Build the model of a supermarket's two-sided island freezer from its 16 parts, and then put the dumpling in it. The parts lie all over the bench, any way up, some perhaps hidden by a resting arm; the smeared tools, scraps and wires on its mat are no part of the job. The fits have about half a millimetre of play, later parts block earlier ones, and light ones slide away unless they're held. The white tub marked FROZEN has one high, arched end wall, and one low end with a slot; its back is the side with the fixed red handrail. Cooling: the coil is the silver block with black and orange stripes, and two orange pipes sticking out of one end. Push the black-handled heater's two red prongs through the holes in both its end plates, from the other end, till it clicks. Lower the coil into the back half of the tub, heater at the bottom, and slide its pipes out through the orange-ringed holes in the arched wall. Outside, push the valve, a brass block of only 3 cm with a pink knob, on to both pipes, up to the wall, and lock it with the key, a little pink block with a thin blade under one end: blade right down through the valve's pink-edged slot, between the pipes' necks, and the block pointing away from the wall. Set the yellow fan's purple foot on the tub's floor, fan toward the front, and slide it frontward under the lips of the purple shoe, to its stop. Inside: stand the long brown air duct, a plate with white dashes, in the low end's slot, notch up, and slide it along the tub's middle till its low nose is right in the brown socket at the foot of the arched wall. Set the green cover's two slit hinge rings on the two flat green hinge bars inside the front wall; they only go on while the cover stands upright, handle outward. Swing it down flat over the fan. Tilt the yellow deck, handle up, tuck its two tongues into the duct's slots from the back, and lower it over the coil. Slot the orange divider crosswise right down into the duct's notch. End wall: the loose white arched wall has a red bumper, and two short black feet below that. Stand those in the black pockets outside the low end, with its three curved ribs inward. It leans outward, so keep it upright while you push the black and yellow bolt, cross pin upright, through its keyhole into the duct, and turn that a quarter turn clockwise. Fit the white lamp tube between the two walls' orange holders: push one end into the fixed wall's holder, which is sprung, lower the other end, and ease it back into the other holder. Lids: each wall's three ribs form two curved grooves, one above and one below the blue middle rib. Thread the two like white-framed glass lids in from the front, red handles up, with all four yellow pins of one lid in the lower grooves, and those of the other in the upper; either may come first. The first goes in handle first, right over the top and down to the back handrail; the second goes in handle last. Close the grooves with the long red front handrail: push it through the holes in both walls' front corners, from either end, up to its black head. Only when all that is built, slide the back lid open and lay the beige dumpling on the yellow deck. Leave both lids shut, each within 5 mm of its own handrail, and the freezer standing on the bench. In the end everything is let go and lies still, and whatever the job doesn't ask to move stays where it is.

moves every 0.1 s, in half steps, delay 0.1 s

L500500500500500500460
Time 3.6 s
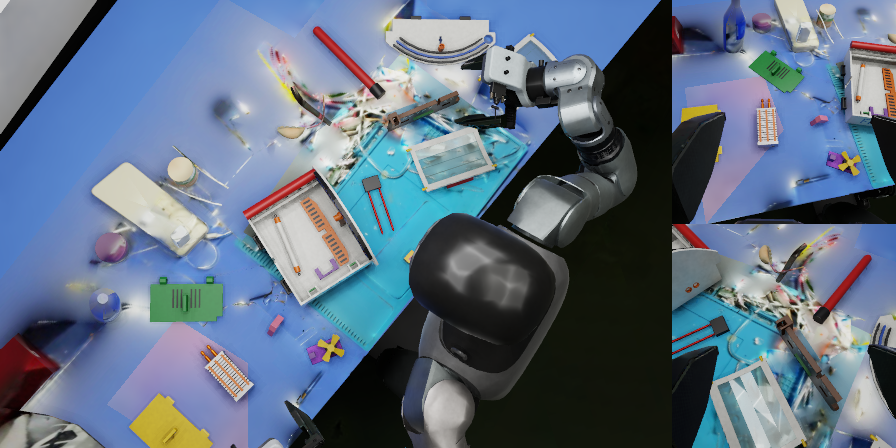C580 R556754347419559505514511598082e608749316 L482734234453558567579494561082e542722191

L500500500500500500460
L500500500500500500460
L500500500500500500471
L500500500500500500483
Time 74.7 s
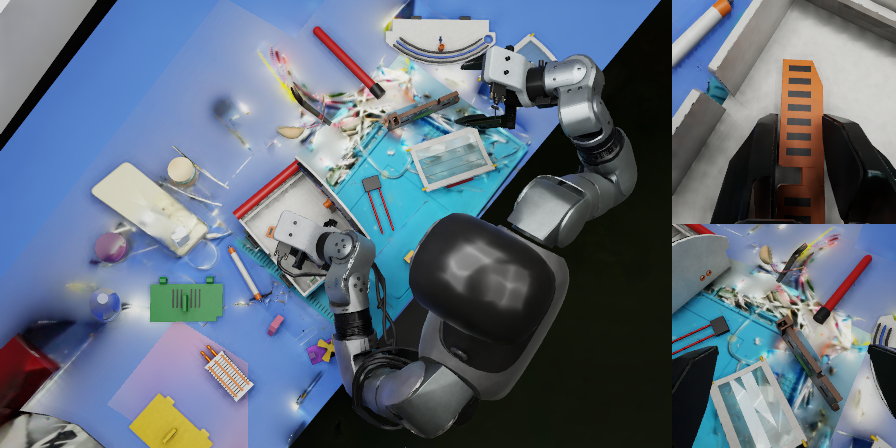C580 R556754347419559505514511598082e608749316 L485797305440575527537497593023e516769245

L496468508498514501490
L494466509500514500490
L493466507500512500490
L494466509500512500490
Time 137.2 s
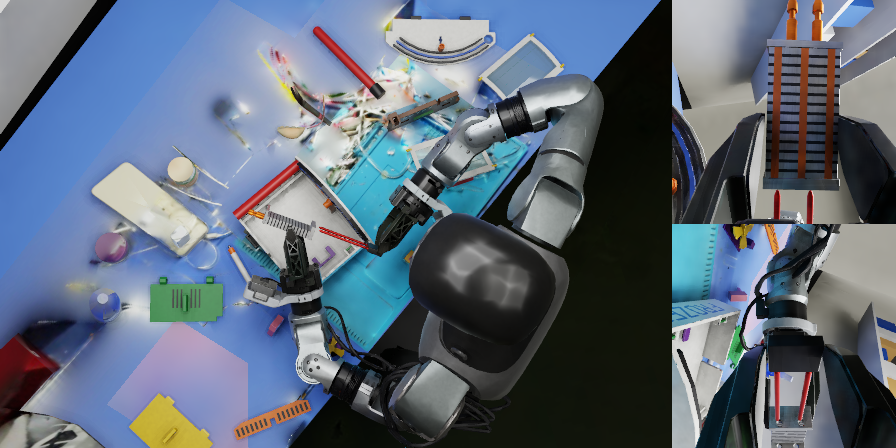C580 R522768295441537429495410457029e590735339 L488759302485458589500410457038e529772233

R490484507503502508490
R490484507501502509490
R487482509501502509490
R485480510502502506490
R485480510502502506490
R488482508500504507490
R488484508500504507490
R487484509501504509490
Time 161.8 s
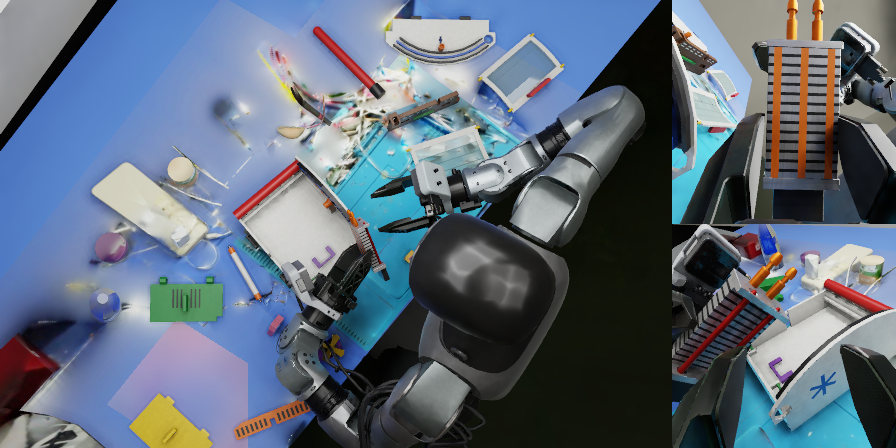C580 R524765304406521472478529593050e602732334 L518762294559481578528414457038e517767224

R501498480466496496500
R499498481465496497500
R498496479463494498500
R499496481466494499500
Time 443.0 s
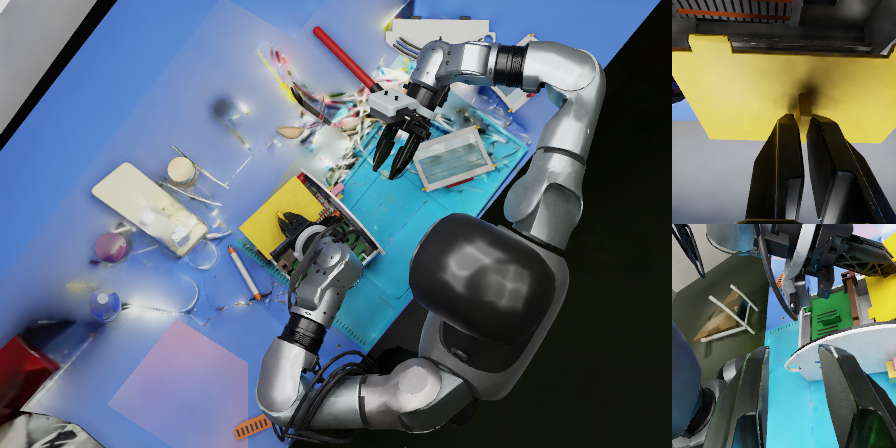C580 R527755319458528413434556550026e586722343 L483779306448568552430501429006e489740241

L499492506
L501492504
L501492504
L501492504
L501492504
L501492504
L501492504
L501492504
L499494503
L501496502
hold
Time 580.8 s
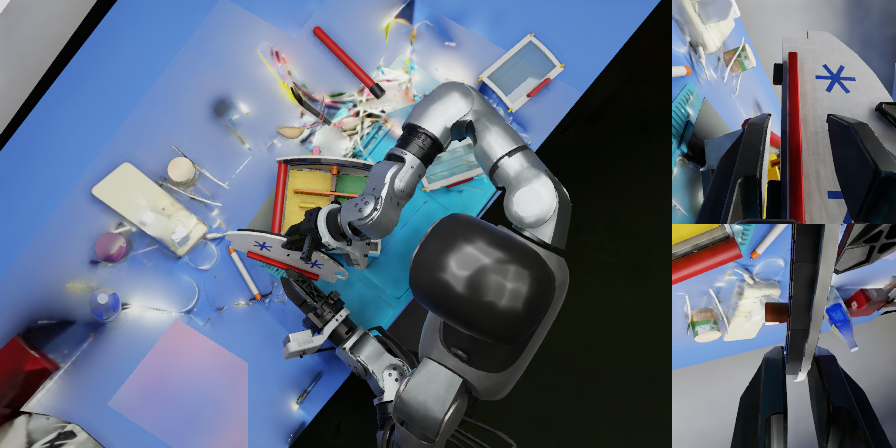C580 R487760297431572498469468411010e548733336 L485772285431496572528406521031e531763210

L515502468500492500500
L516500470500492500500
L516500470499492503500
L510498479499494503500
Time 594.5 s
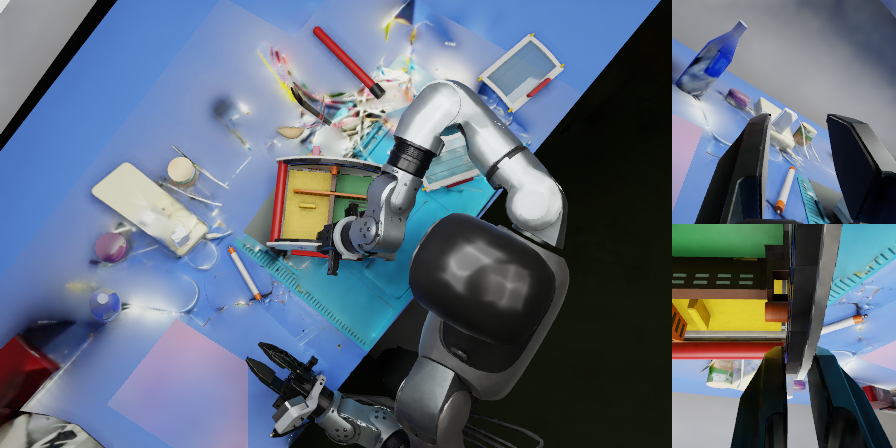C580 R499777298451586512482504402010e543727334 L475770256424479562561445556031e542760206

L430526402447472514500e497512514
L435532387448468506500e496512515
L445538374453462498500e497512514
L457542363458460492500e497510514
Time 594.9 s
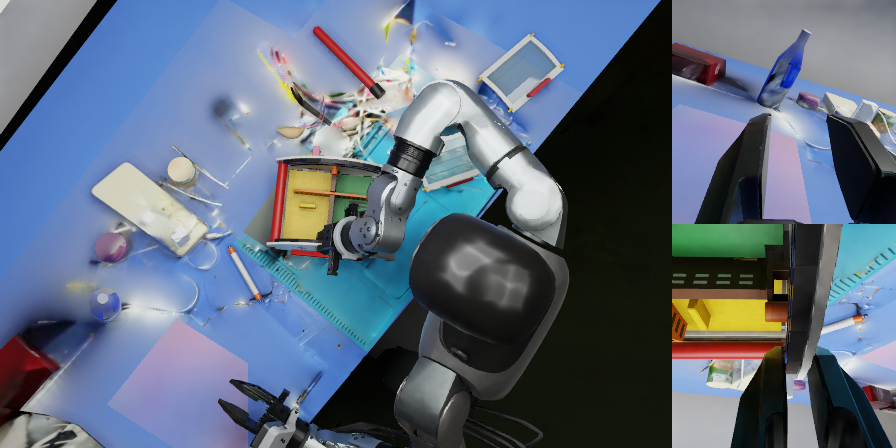C580 R499777298451586512482504402010e543727334 L463775242417490555555472578031e542762209

L471544359464458486500e499510513
L483546360469458482500e499510513
L498546367477460479500e498508511
L509542376482462481500e499506510
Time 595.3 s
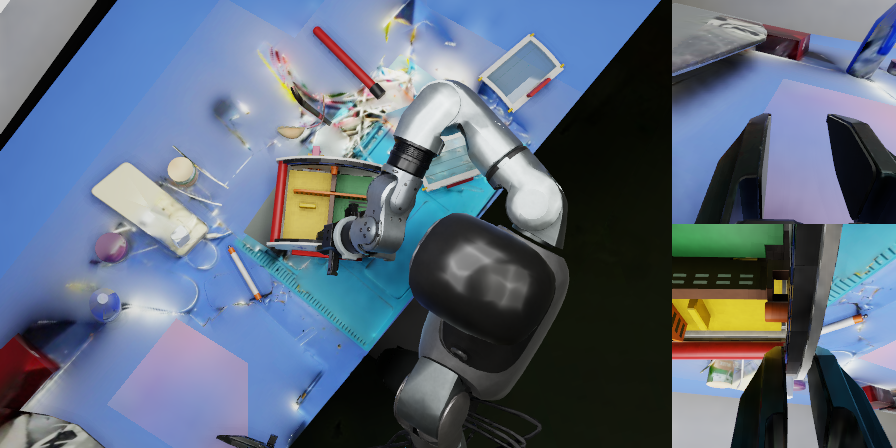C580 R499777298451586512482504402010e543727334 L457784220406508534533489594031e542764212

L517538392488466482500e500506507
L518532411492472484500e498504508
L516524434497478488500e499504506
L511514455498484494500e498502504
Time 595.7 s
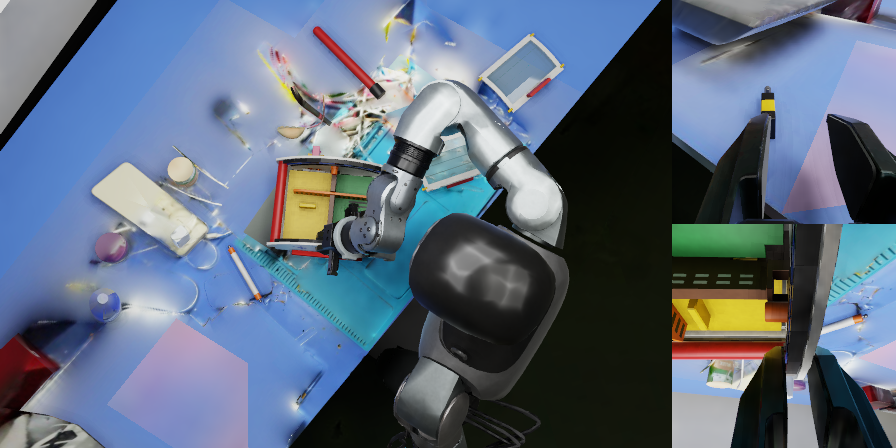C580 R499777298451586512482504402010e543727334 L459792202403521515514496599031e543765214

L505504475501492497500e498500501
L500498486
L499496491
L498496494
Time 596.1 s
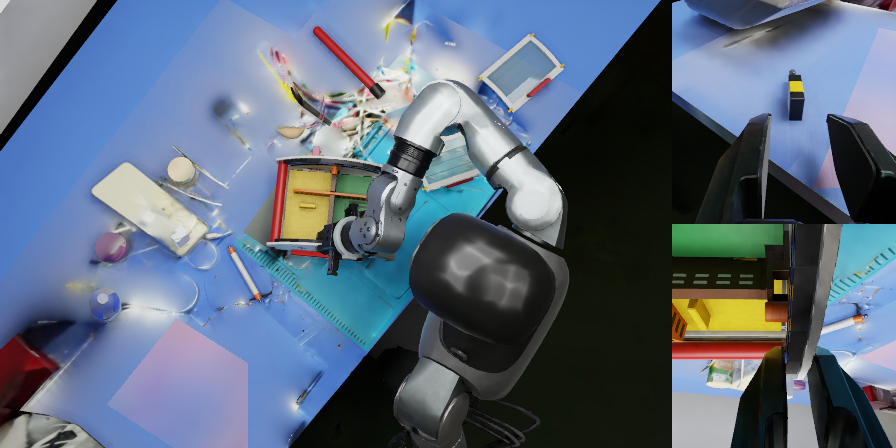C580 R499777298451586512482504402010e543727334 L461795197404525509509497600031e543766214

L498496494
L497496495
L496494493
L496494493
L497496492
L497494492
L497494492
L496492493
L496492493
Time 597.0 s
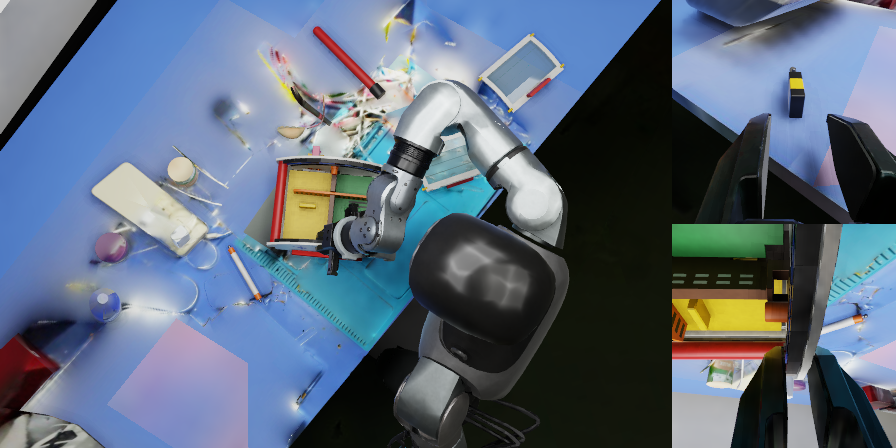C580 R499777298451586512482504402010e543727334 L461795197404526509509497600031e543766214

L497492495
L498496497
L500500500500500500500
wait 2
L499496496
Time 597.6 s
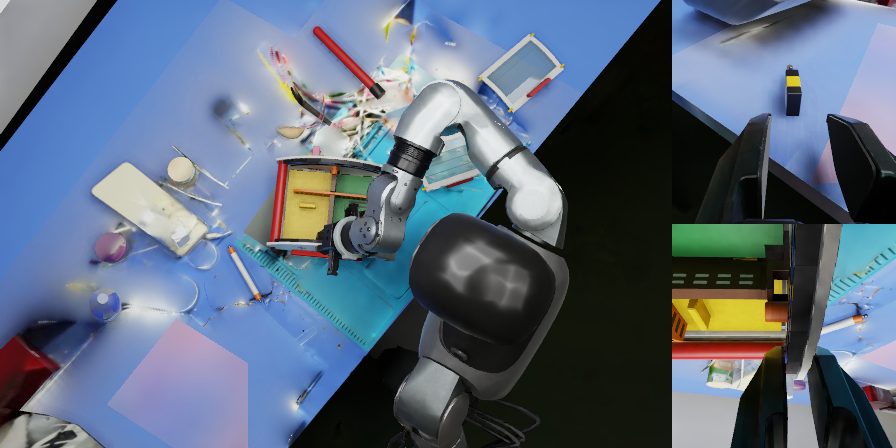C580 R499777298451586512482504402010e543727334 L461795198404526510509497600031e543766214

L498496494
L498496494
L499496496
L498494497
L498494497
L499496496
L499496496
L498496494
L498496494
L499498496
L486500497502496506500
L473504499504494509500
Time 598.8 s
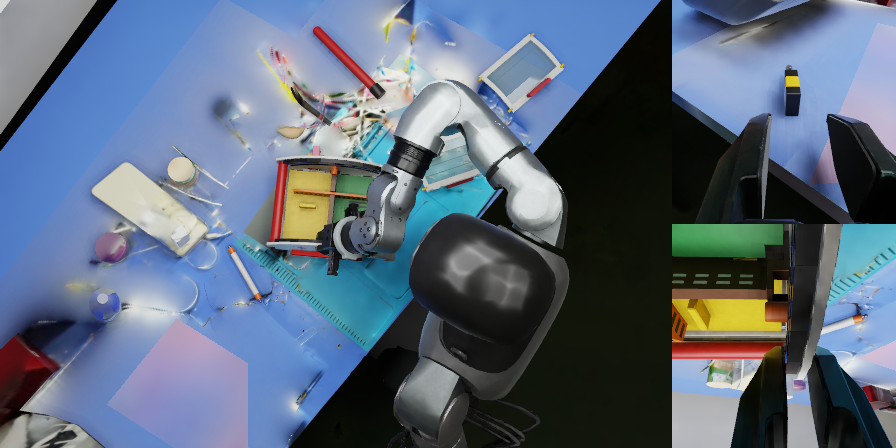C580 R499777298451586512482504402010e543727334 L461796198404526510509497600031e542766214

L476500497501496509500
L477496491499498506500
L476496492
L472496494
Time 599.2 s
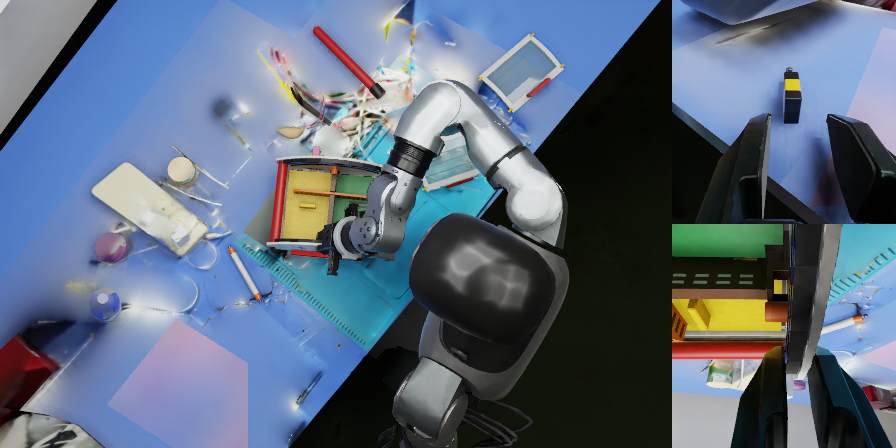C580 R499777298451586512482504402010e543727334 L457797199403524509508496600031e538767215

L484496494
L487496494
L482492495
L478492496
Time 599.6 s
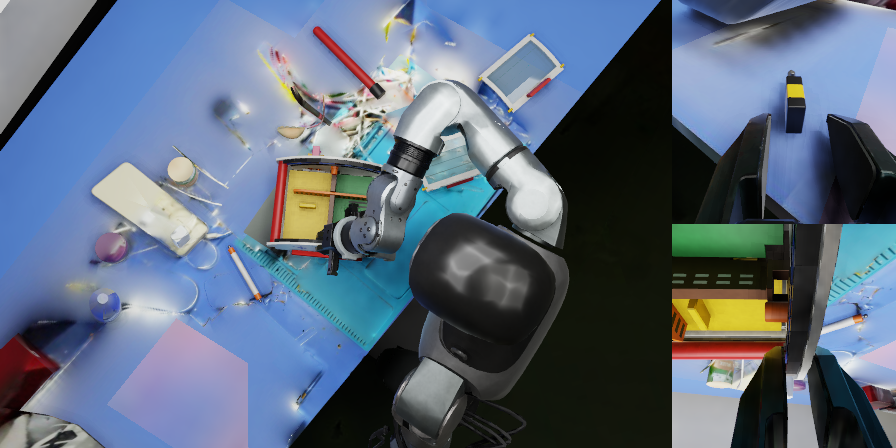C580 R499777298451586512482504402010e543727334 L455798199403524509508496600031e535767215

L478494496
L482494495
L488492496
L492490496
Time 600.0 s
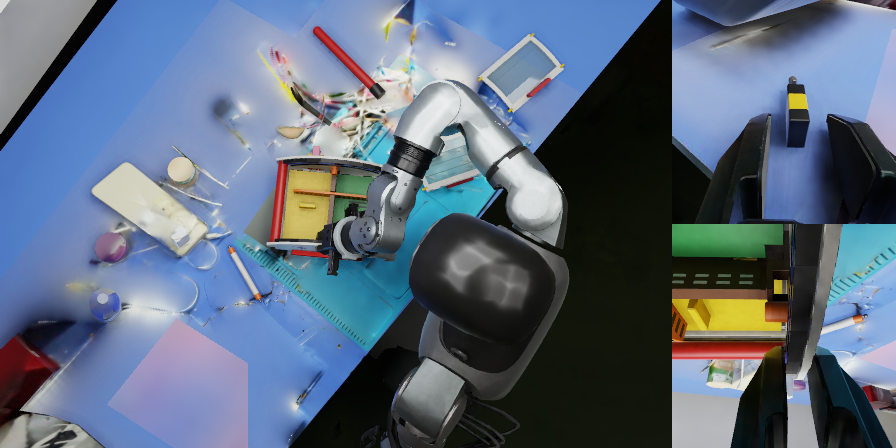C580 R499777298451586512482504402010e543727334 L452799199403524509508496600031e532767216

L493490497
L493490497
L493490497
L493490497
L492490496
L493490497
L493492497
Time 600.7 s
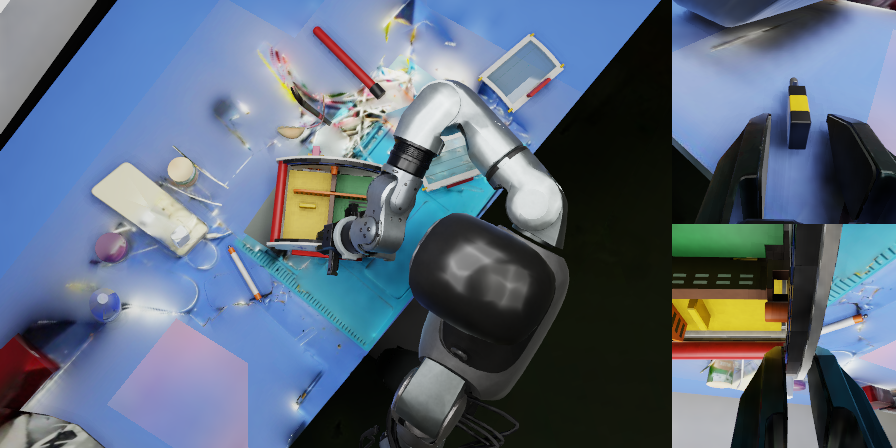C580 R499777298451586512482504402010e543727334 L452799198403524508508496600031e531767216

L494492499
L494492499
L496492498
L494492499
L494492499
L496492498
L496492498
L496492498
L494492499
L494492499
L496492498
L496492498
L496492498
L497496499
L500500500500500500500
hold
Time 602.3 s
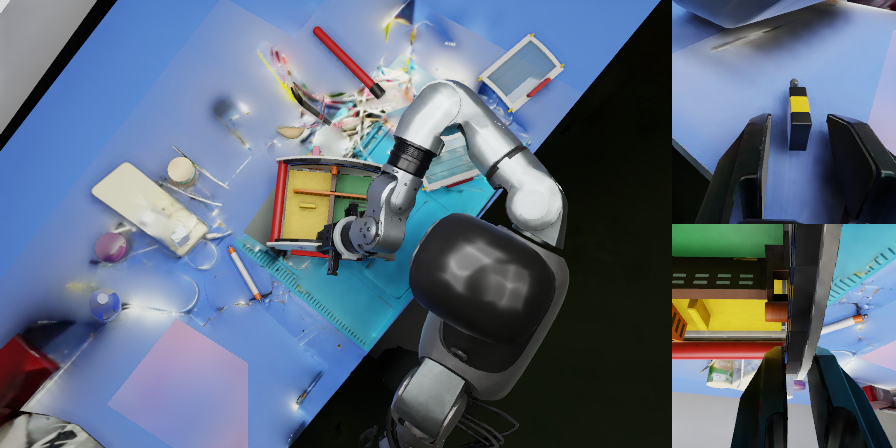C580 R499777298451586512482504402010e543727334 L452799198403523508508496600031e531767216

hold
hold
hold
L497496499501498502500
L496492498501498504500
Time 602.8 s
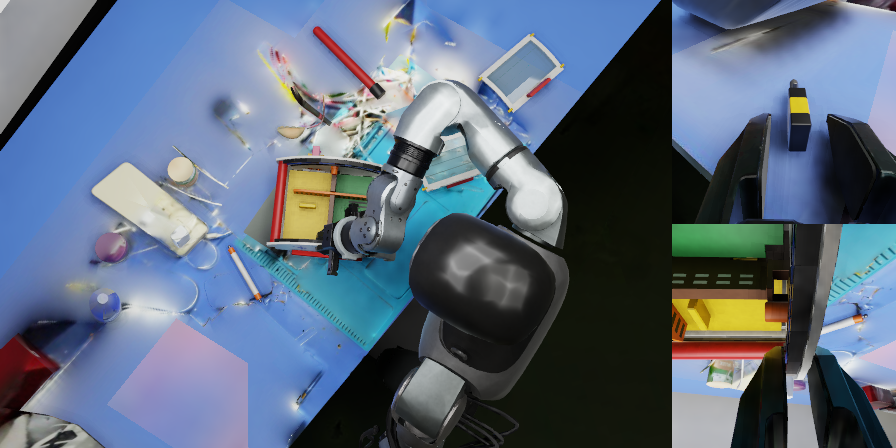C580 R499777298451586512482504402010e543727334 L452798198403523508508497600031e531767216

L496492498
L496494498
L496494498
L496494498
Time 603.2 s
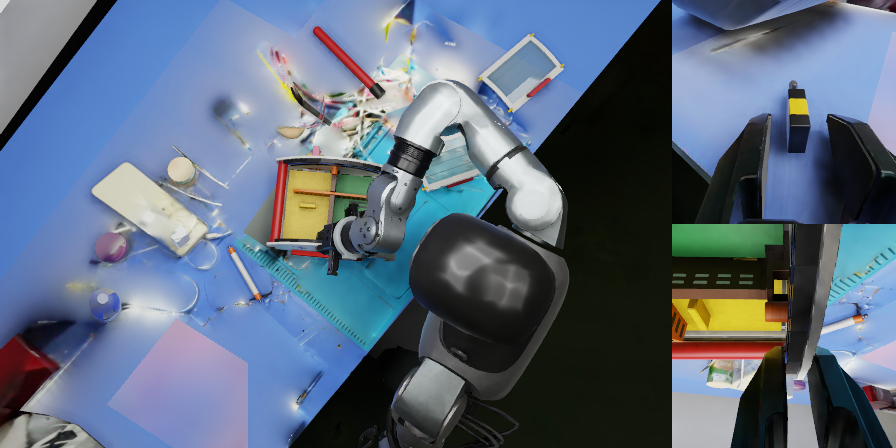C580 R499777298451586512482504402010e543727334 L451798199403523508508496600031e531767216

L496494498
L496494498
L496494498
L496492498
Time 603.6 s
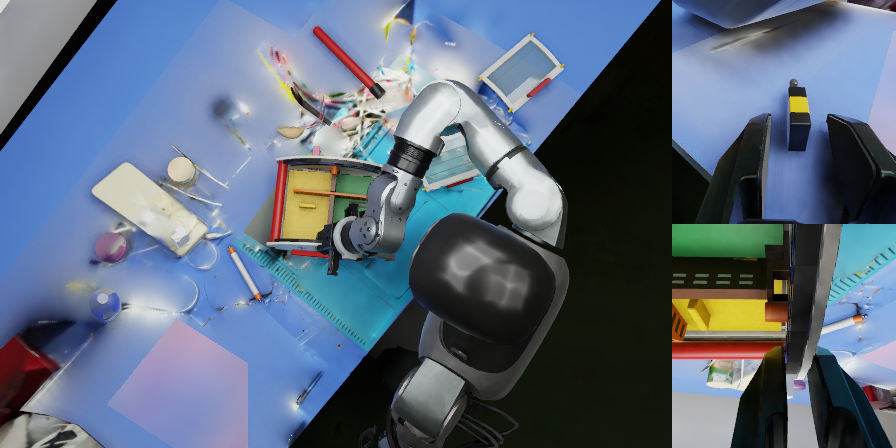C580 R499777298451586512482504402010e543727334 L451799198403523508507496600031e531767216

L496492498
L496492498
L496492498
L496492498
L496492498
L497492499
L497496499
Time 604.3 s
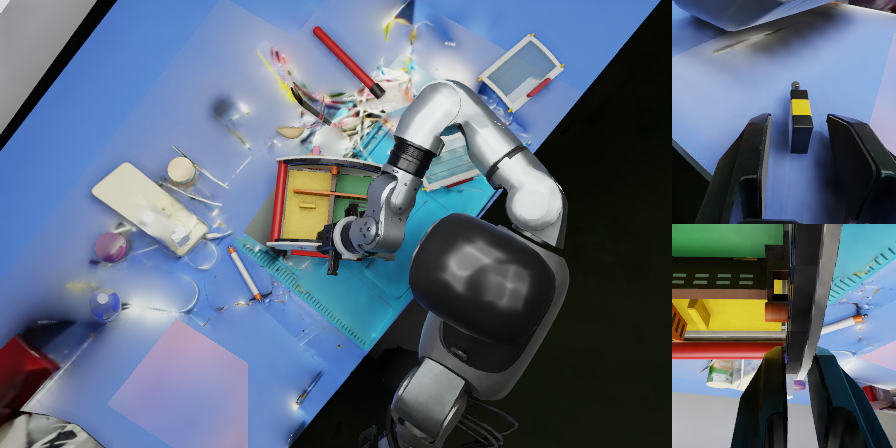C580 R499777298451586512482504402010e543727334 L451798198403522508507496600031e531767216

L497496499
hold
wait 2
L500498500500500500469
L500500500500500500469
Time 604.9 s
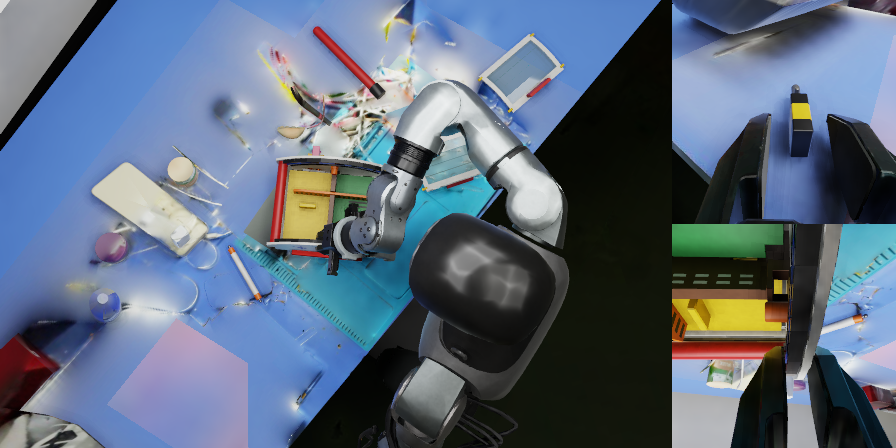C580 R499777298451586512482504402010e543727334 L451798198403522508507497600024e531767216

L500500500500500500483
L500502500502500499491
L500500500500500500491
L500500500500500500491
L504492499
L512484499
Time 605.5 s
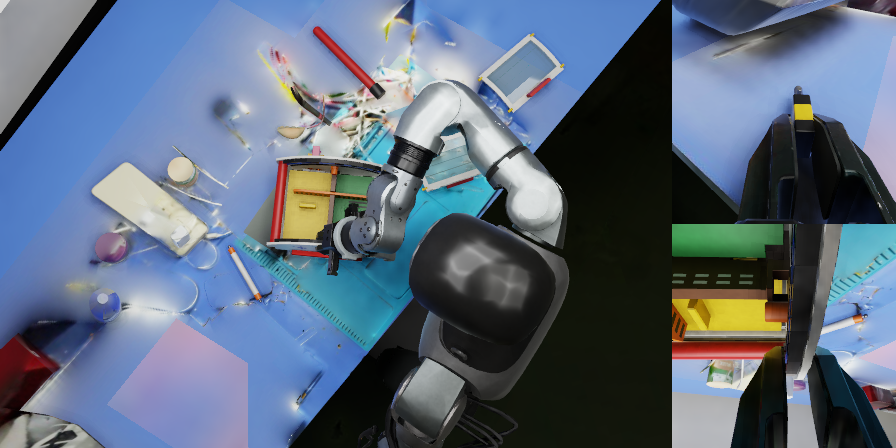C580 R499777298451586512482504402010e543727334 L451797198403521508508497600010e531767216

L514480500
L514482503
L508488504
L505498504
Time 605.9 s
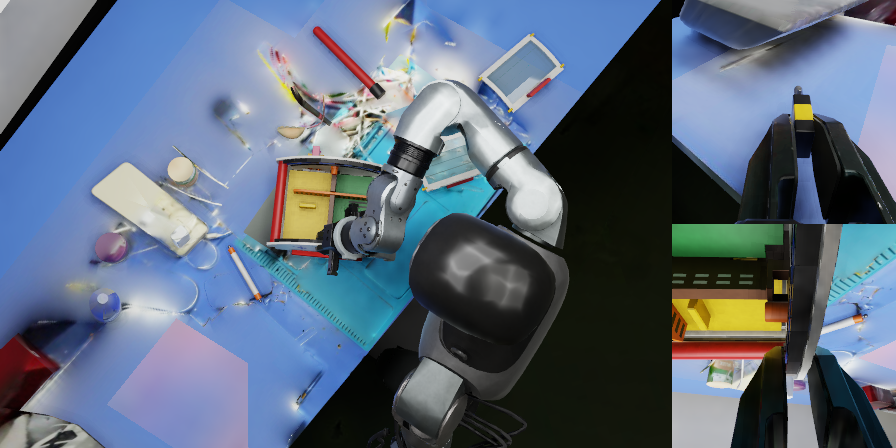C580 R499777298451586512482504402010e543727334 L453793198402521508508498600010e535767215

L504504502
L504508499
L504508499
L504508499
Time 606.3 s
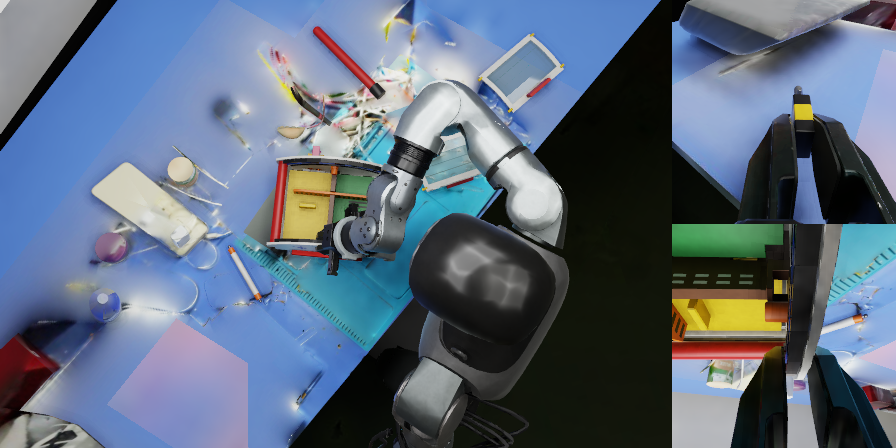C580 R499777298451586512482504402010e543727334 L453792198402520509508498600010e536767215

L504508499
L504508499
L504508499
L504508499
L504508499
L504506499
L502504499
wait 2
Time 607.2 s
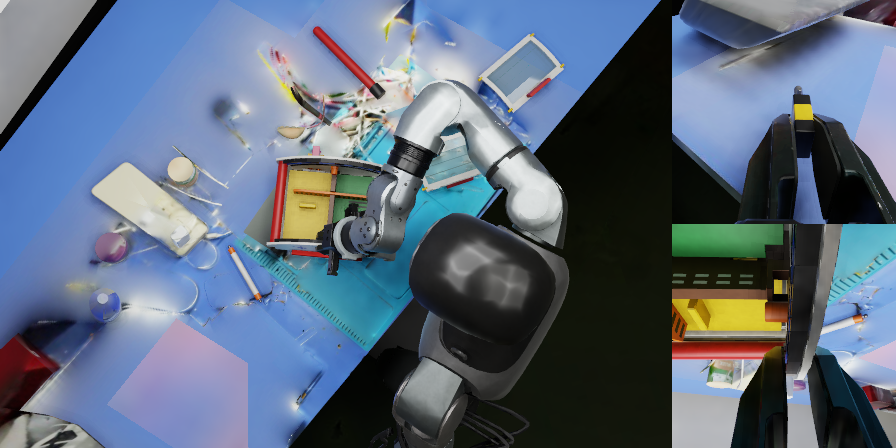C580 R499777298451586512482504402010e543727334 L454793198403521508508497600010e536767215

hold
L497498509500504500491e499500498
L488490532498514501491e496498498
L475478567496528505491e491496494
L467468601493544507491e486494490
L469464638493558507491e481492486
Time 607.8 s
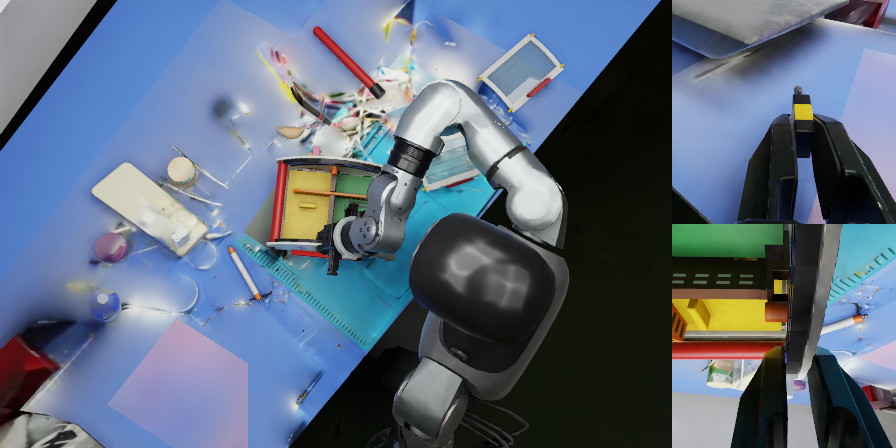C580 R499777298451586512482504402010e543727334 L451791205404521517517498598010e536766214

L482462668493568507491e478490486
L503464692493578507491e478488486
L532472702494584506491e476488485
L563482706495588503491e476486485
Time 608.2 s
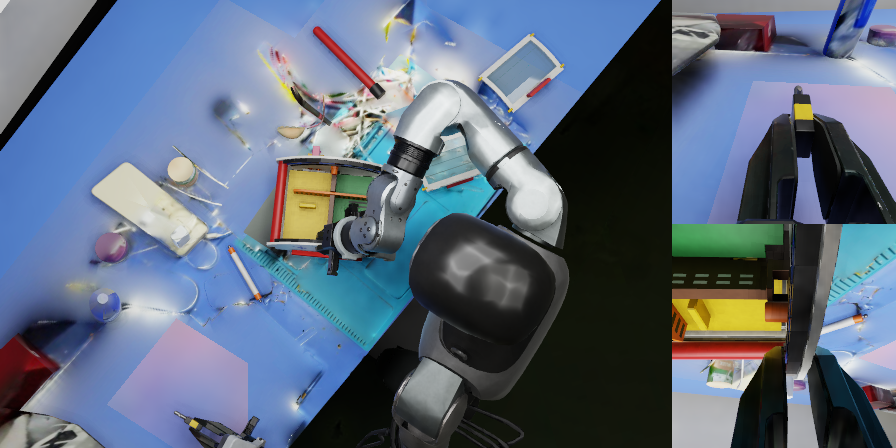C580 R499777298451586512482504402010e543727334 L449786230415518549550504586010e532765212

L593488698496590498491e477484487
L621492681498588497491e477484487
L640498656499586491491e479484487
L652502627499580488491e481484489
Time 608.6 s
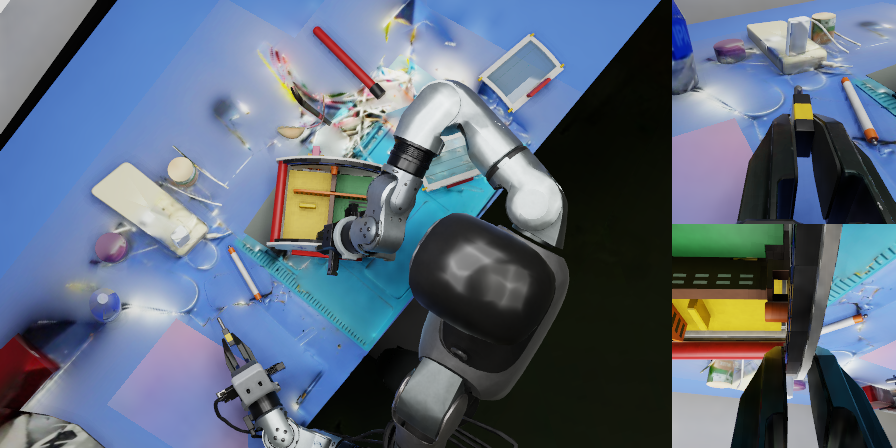C580 R499777298451586512482504402010e543727334 L467784266458522588590506542010e528761208

L652502598501572487491e482486491
L641500572501562487491e484486491
L624500549501552487491e488490493
L596496532502540489491e491492497
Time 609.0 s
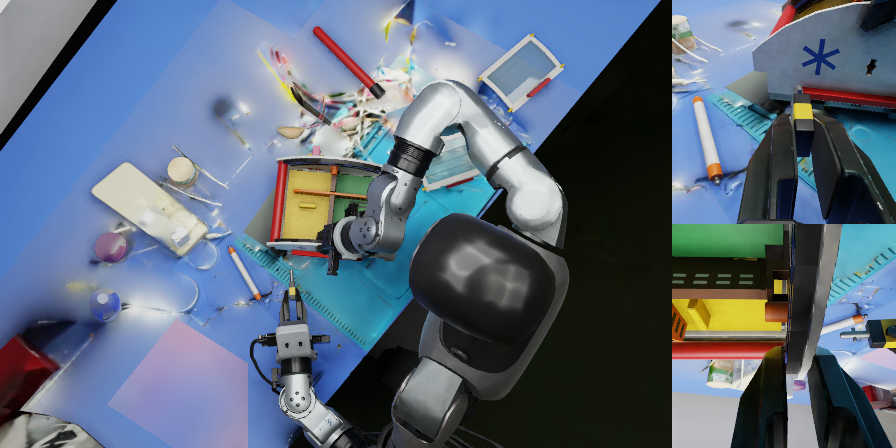C580 R499777298451586512482504402010e543727334 L491785281495524597600499505010e525759206

L563496518502526492491e493496497
L530494509501512497491e494498499
L511494505
L502496503
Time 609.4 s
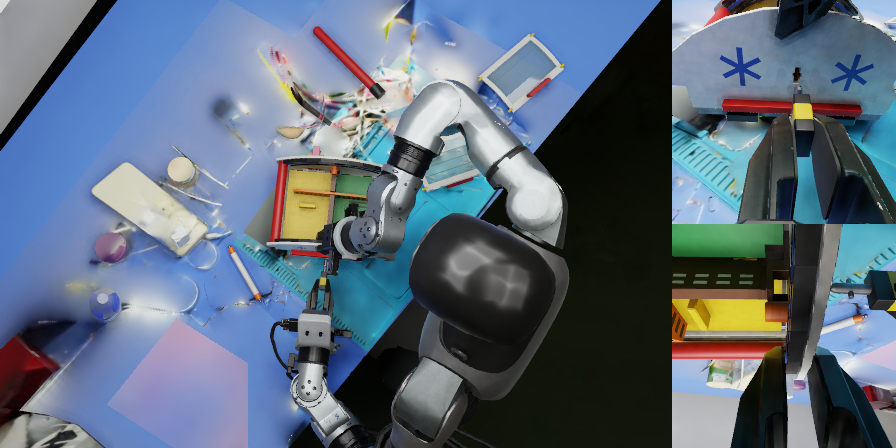C580 R499777298451586512482504402010e543727334 L504784284514524596599494487010e524758206

hold
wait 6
L499500506502500499491
L501502512501498497491
L502504513499496496491
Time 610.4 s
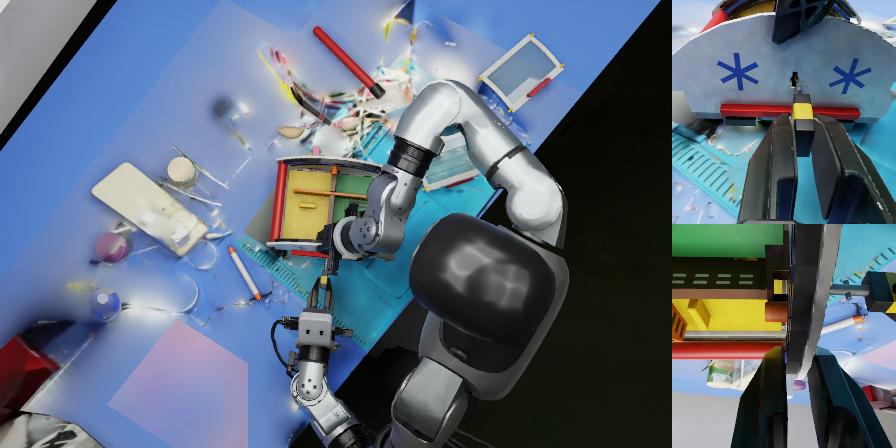C580 R499777298451586512482504402010e543727334 L504784285514523596599494487010e524758206

L503506515499496496491
L502502511
L502502506
hold
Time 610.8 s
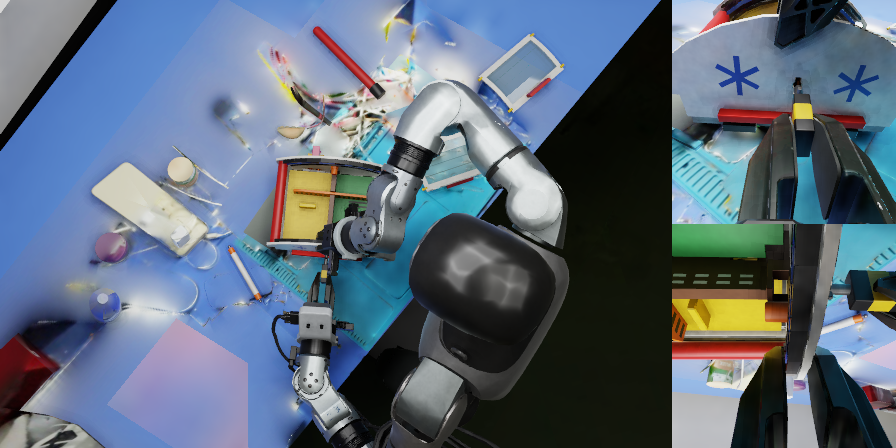C580 R499777298451586512482504402010e543727334 L504784287513523596599492488010e524759207

hold
L501502504
L500500507
L501502509
L504502509
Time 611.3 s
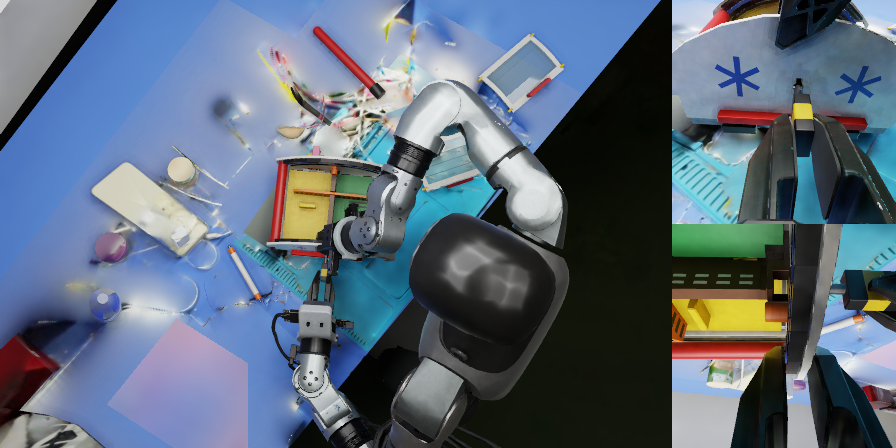C580 R499777298451586512482504402010e543727334 L504784288513523596599492489010e524759207

L504500509
L502500511
L503500508
L503500505
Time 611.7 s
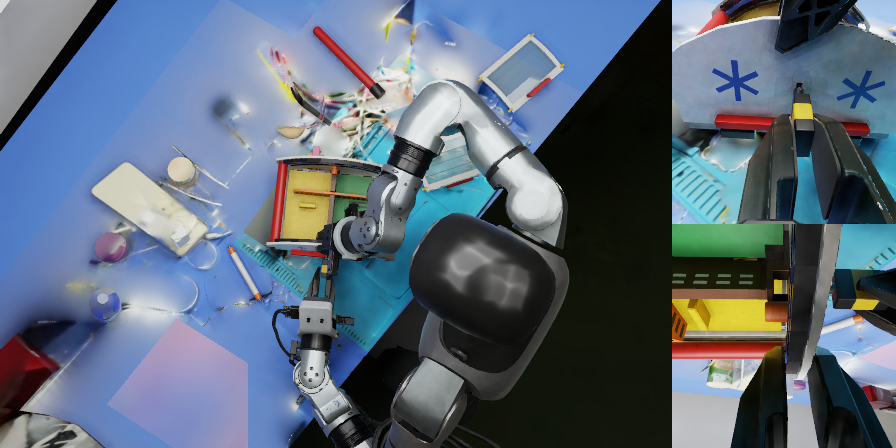C580 R499777298451586512482504402010e543727334 L504785289513523597599492489010e523760208

hold
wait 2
L501500504
L500500507
L500500507
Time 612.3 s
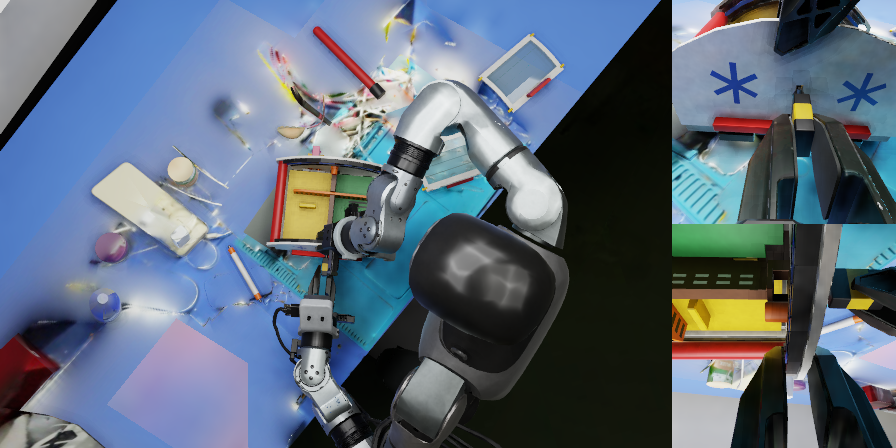C580 R499777298451586512482504402010e543727334 L504785290513523597599492489010e523760209

L501502509501498502491
L501502509
L501500509
L501500509502500499491
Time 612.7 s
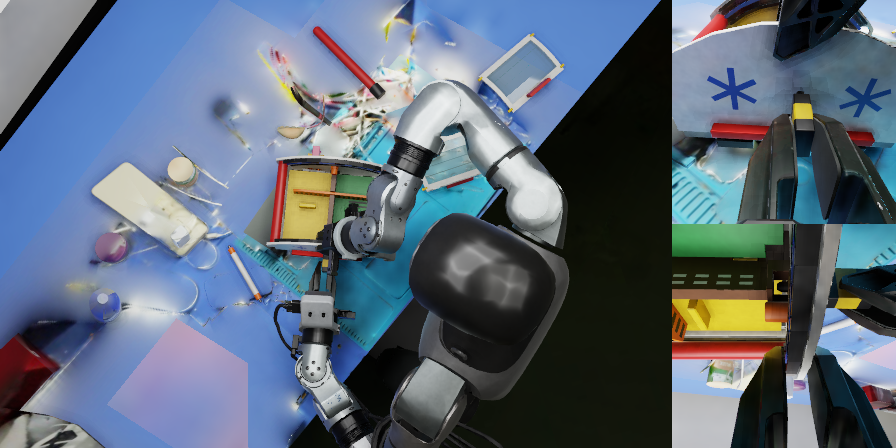C580 R499777298451586512482504402010e543727334 L505785292512522597599492489010e523761210

L501500509
L501502509
L503502508503500501491
L502502506
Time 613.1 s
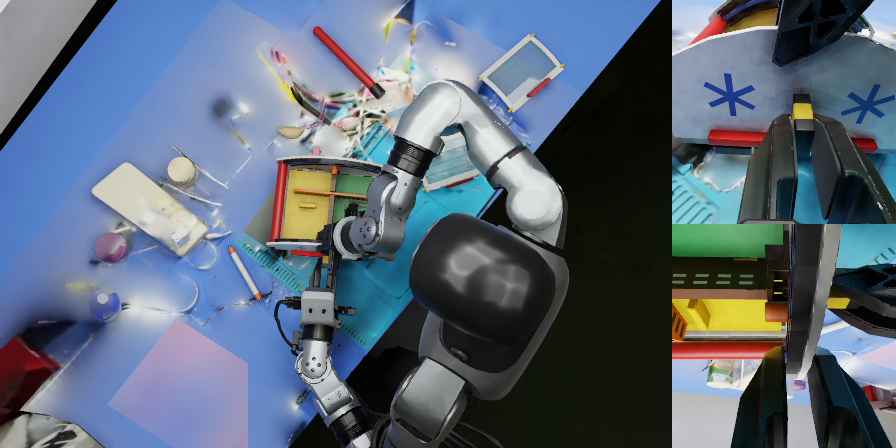C580 R499777298451586512482504402010e543727334 L505785293512522597599492489010e523762211

hold
hold
hold
hold
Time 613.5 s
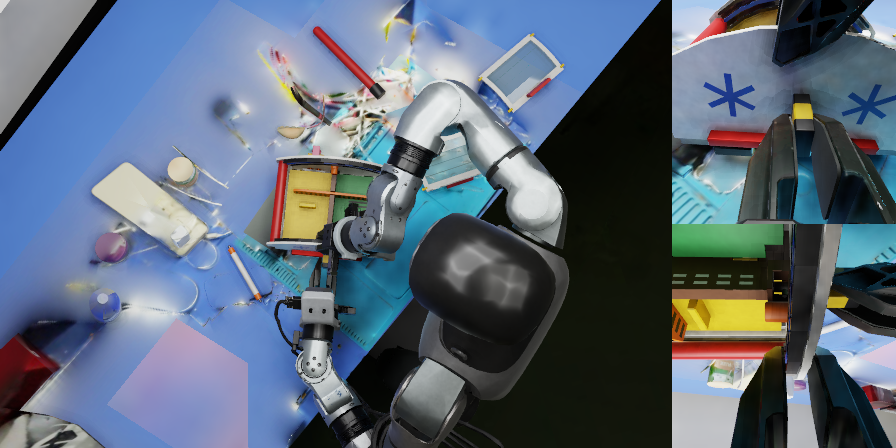C580 R499777298451586512482504402010e543727334 L505785293512521597599493489010e523762211

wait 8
L501500502501498516491
L501500502504498531491
L502500503506498542491
L502500503506500544491
L502500503506500544491
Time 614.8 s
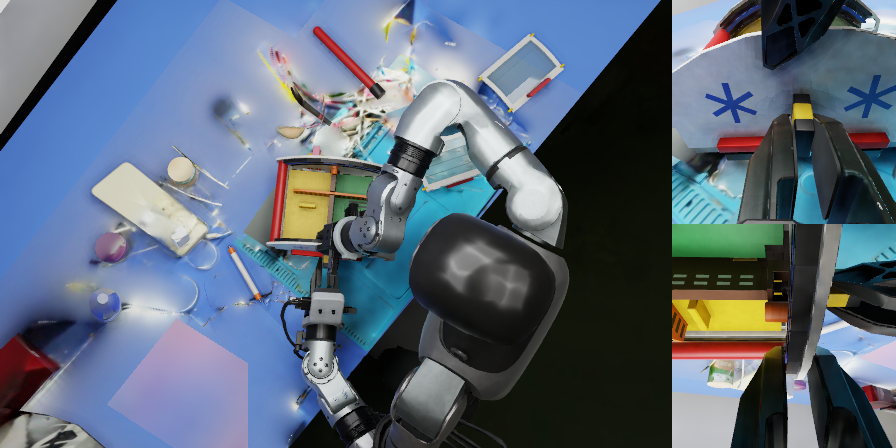C580 R499777298451586512482504402010e543727334 L505785293508521598599511490010e525762211

L502500503506500544491
L504500502506500544491
L504502502506500544491
L504502502506500544491
